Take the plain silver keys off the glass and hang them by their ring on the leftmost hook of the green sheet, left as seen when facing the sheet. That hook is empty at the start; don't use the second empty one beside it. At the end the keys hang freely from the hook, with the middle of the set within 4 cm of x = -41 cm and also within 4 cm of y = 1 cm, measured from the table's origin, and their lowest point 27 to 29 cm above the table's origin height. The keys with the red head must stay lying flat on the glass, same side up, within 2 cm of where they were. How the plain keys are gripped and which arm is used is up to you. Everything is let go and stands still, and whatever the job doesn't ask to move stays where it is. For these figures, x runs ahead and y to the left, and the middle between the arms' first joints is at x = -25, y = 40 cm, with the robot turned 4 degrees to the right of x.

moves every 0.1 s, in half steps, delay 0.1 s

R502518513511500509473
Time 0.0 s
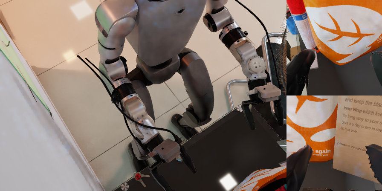C567 R527705274561520423422495437069e477690349 L587707312517529406401508485069e558690395

R502536524522498518473
R503546534532498524485
R502550536534498525500
R499550537535500528500
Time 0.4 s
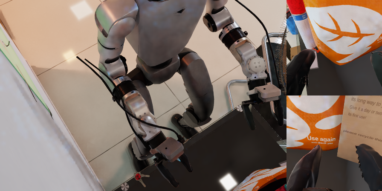C567 R527711279559536428424496435043e477690349 L587707312516529406401508485069e558690395

R500550535533500527500
R503548534533500527500
R502550536533498527500
R501550538533498527500
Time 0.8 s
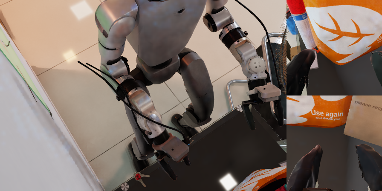C567 R527720285552558437425497434042e479690348 L587707312516529406401508485069e558690395

R501550538533498527500
R501552538536500526500
R500554539535500528500
R498552538533498527500
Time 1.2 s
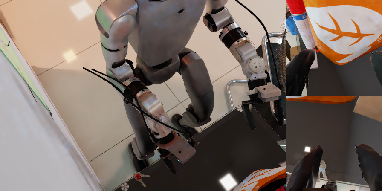C567 R528727291543576451425499433042e483689345 L587707312516529406401508485069e558690395

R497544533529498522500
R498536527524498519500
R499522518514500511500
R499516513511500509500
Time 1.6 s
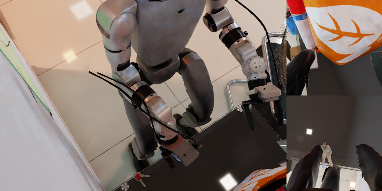C567 R527734296533587464426501433042e488688342 L587707312516529406401508485069e558690395

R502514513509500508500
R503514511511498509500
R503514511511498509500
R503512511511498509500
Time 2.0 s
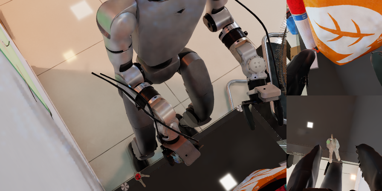C567 R527737299529591470426501433042e490687341 L587707312516529406401508485069e558690395

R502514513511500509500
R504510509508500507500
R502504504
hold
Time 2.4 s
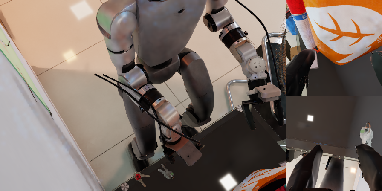C567 R527739301525594475426502432042e492687340 L587707312516529406401508485069e558690395

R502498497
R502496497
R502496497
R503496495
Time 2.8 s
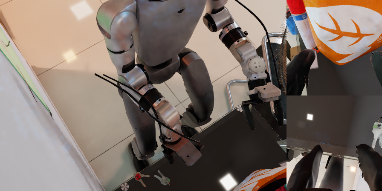C567 R527740301524594476426502433042e491686339 L587707312516529406401508485069e558690395

R503496495
R503496495
R505496496
R505496496
R503496495
R503496495
R503496495
R490500471491500495500
R477504449485502491500
R470508440481502489500
R482508464488500493500
R488506469491500492500
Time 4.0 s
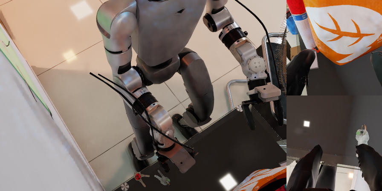C567 R523741293527591468425499434042e488686338 L587707312516529406401508485069e558690395

R484506472490502494500
R481506470490502494500
R485504475491502495500
R486502477493502496500
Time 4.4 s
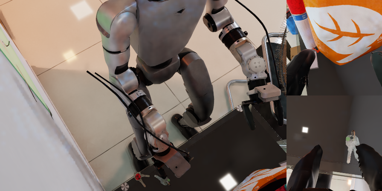C567 R521742289530588462425498434042e486686337 L587707312516529406401508485069e558690395

R486504480495502497500
R485504482
R485504482497502498500
R487500478495502497500
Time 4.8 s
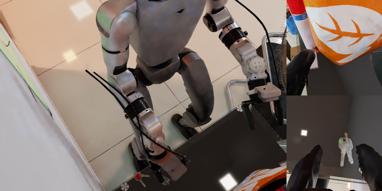C567 R519743286531586460425497434042e485686337 L587707312516529406401508485069e558690395

R491496480493502496500
R494496487
R496496491
R494498494
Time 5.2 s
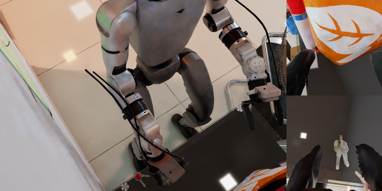C567 R519743284533584458424497435042e484686337 L587707312516529406401508485069e558690395

R493498496
R493500496
R493500496
R494498494
R493498496
R493498496
R495498497
R495498497
R493500496
R493500496
R495512492501500503482
R496520488499500502482
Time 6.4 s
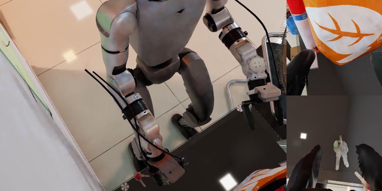C567 R518743284533584458424497435038e484686336 L587707312516529406401508485069e558690395

R496524488499500502490
R501518491
R504514493
R504514493
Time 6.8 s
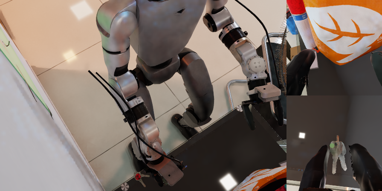C567 R518747283532585457424496435025e486685335 L587707312516529406401508485069e558690395

R504516493
R503512495
R500510496
R503508495
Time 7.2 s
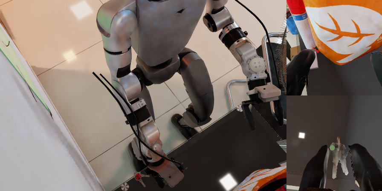C567 R518749282532585457424496435025e488684333 L587707312516529406401508485069e558690395

R503504495
R502500497
R502498497
R502496497
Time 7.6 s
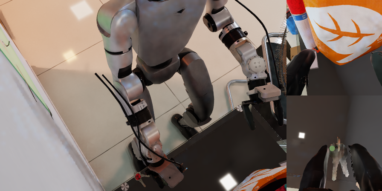C567 R518750282532585457424496435025e489683332 L587707312516529406401508485069e558690395

R502498497
R502496497
R502498497
R502496497
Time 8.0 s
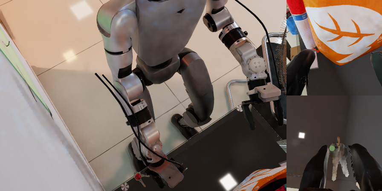C567 R518750282532585457424496435025e489683332 L587707312516529406401508485069e558690395

hold
R502496497
hold
hold
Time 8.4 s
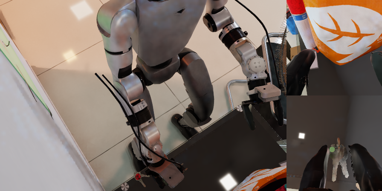C567 R518750282532584457424496435025e489683332 L587707312516529406401508485069e558690395

R501498498501500498476
R501498498501500498476
R499498497500500500489
hold
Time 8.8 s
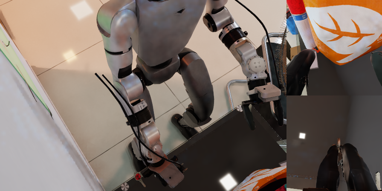C567 R519750282533584457424496435002e489683332 L587707312516529406401508485069e558690395

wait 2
R499484497
R499470497
R487442502
R475424506
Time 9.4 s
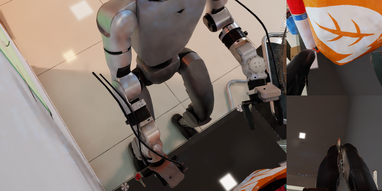C567 R518747282532585457424496435002e487684333 L587707312516529406401508485069e558690395

R485440505
R500466500
R502492501
hold
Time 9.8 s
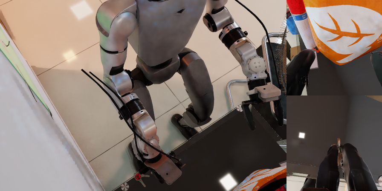C567 R516739282532585457425495435002e482685336 L587707312516529406401508485069e558690395

hold
hold
hold
hold
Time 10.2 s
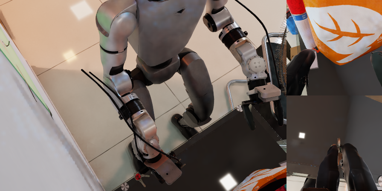C567 R516739282532584457425495434002e481685336 L587707312516529406401508485069e558690395

hold
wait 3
R476490513493504500499
R451478524484508500499
R434466528477510500499
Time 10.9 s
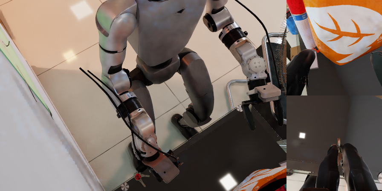C567 R513739285532584456424495436002e479686338 L587707312516529406401508485069e558690395

R460462509478506498499
R462464510477506500499
R450466517475510503499
R433464525471512506499
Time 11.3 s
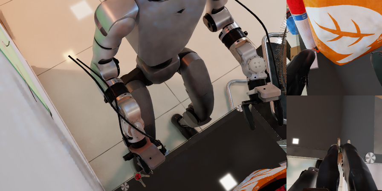C567 R503735290529579446421489440002e471688349 L587707312516529406401508485069e558690395

R456466511476508504499
R457466514476508504499
R445468521474512508499
R431466529471514510499
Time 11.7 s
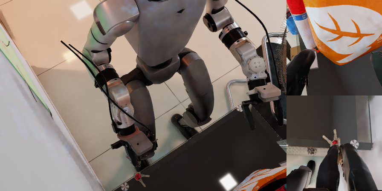C567 R494731294524572435418479446002e465687360 L587707312516529406401508485069e558690395

R459472515477510507499
R456470515478510510499
R445472525478514513499
R433472537476516516499
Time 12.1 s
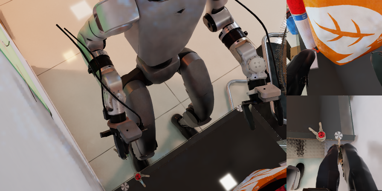C567 R485726299515565425417468455002e461683370 L587707312516529406401508485069e558690395

R436468536474516517499
R435466538473516519499
R442472538477516519499
R446472540477516519499
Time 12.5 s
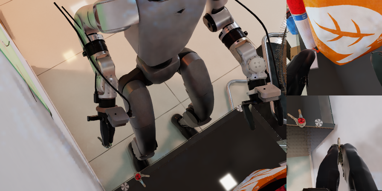C567 R473722306501555417417454468002e459677382 L587707312516529406401508485069e558690395

R443472548479516523499
R447478545482516522499
R448476548484516523499
R447474554485518526499
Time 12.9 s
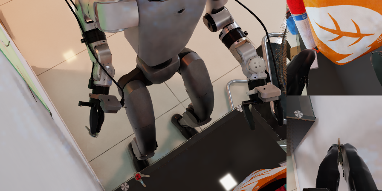C567 R464717312487544411421442482002e460672390 L587707312516529406401508485069e558690395

R450478552488518523499
R453474551488518523499
R449470558489520526499
R454474557492518525499
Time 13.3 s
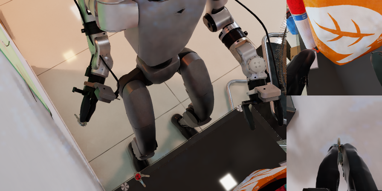C567 R455713320473534410428431496002e462667395 L587707312516529406401508485069e558690395

R457470556495518525499
R452464560495520527499
R455464559496520526499
R453450563494522529499
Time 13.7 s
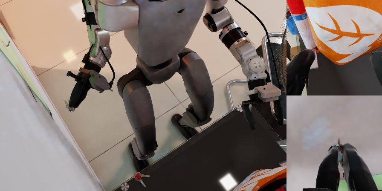C567 R447707329458525413439421507002e465661400 L587707312516529406401508485069e558690395

R446438575495526532499
R440424585496530537499
R440416585498530538499
R441410583500530539499
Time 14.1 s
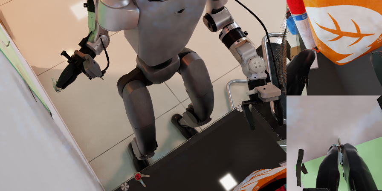C567 R438697341442514420455412517002e470654404 L587707312516529406401508485069e558690395

R441406583501532538499
R442402584502532539499
R443400587505534538499
R443398587508536537499
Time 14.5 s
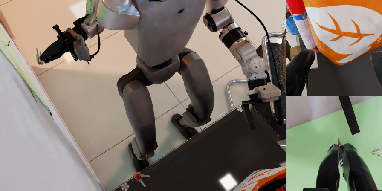C567 R429682355427500432478405523002e476644407 L587707312516529406401508485069e558690395

R443398587508536537499
R461430561505524526499
R479462534503514514499
R491482518503506507499
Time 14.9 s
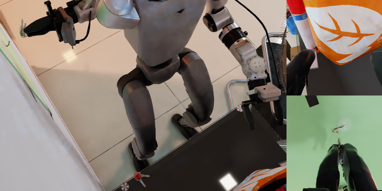C567 R421669365418490444497403523002e481637408 L587707312516529406401508485069e558690395

R494484517505506508499
R494486517505504508499
R495488516505504508499
R493488515506504506499
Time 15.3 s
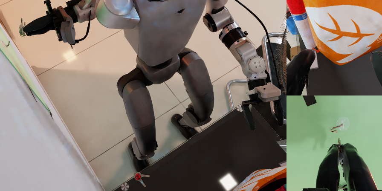C567 R421668365417489445497403524002e481637408 L587707312516529406401508485069e558690395

R492488516508504507499
R492488516508504507499
R493488515508504507499
R495488516508504507499
R495488516506504506499
R495488516506504506499
R493488515506504506499
R493488515506504506499
R493490515506504506499
R484484504506504506499
R477480496506504506499
R473480491506504506499
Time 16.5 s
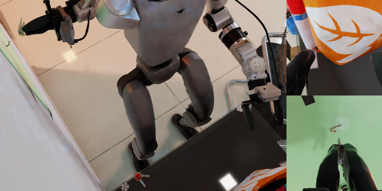C567 R420668365417489445497403523002e481637408 L587707312516529406401508485069e558690395

R475480495506504506499
R478482498506504506499
R479482499506504506499
R481484500505504508499
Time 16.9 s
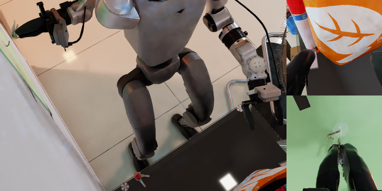C567 R417666362417489445497403523002e478637408 L587707312516529406401508485069e558690395

R484492504505504508499
R485498505506504506499
R488498509506504506499
R488496512506504506499
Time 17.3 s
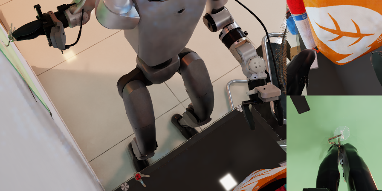C567 R416666360417489445497403524002e476639408 L587707312516529406401508485069e558690395

R492492514506504506499
R492492514506504506499
R492492514506504506499
R493492515506504506499
R493492515506504506499
R493492515506504506499
R493492515507504504499
R493492515507504504499
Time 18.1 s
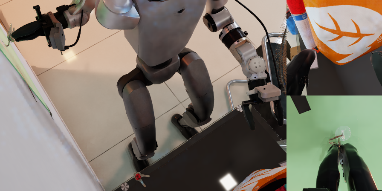C567 R415667360417488445498403524002e476639408 L587707312516529406401508485069e558690395

R494492510506502506499
R494494510504502505499
R495494509504502505499
R496492507
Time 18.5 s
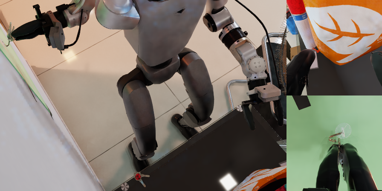C567 R415667361417489446498403522002e476639408 L587707312516529406401508485069e558690395

R496492507
R496492507
R496490507
R496490507
R496492507
R496492507
R496492507
R495492504
R492494502
R493498500
R493502500
R492504502
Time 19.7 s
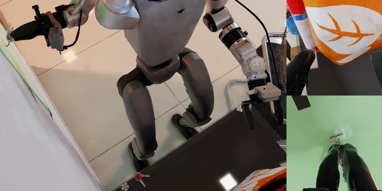C567 R414667360417488445499403522002e475639407 L587707312516529406401508485069e558690395

R492504502
R493502503491502495499
R495502504479502488499
R495502504470502480499
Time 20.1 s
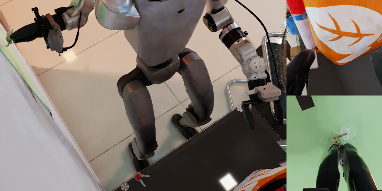C567 R414668359417488446497403525002e474641407 L587707312516529406401508485069e558690395

R496502507468502479499
R496498507468502479499
R497496505467502480499
R497496505479502488499
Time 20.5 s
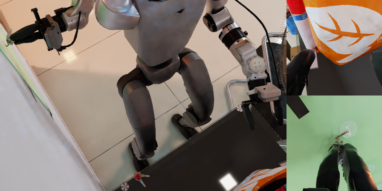C567 R414669359415489448485411543002e475642407 L587707312516529406401508485069e558690395

R497496505490502494499
R496496507
R496496507
R497496505
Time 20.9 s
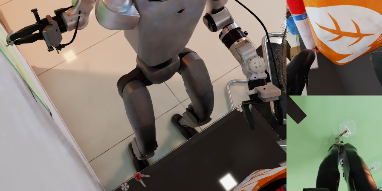C567 R414669359415490449480415550002e475642407 L587707312516529406401508485069e558690395

R499496506
R499496506
R499496506
R497496505
R497496505
R497496505
R497496505
R497496505
R497496505503502502515
R498496503502502501515
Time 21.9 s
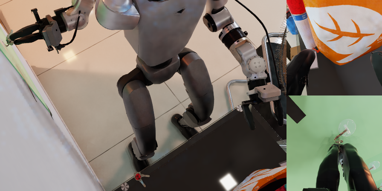C567 R413669359414490449480416550004e475642407 L587707312516529406401508485069e558690395

R500498504502502501511
R500498504
R500498504
R498498503
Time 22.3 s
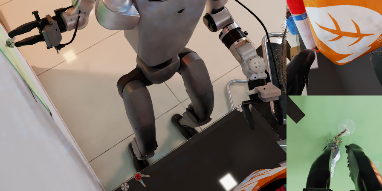C567 R413669359414490449481415550016e476642408 L587707312516529406401508485069e558690395

R498498503
R508498510
R519500516
R531502518
R533504515
R528502512
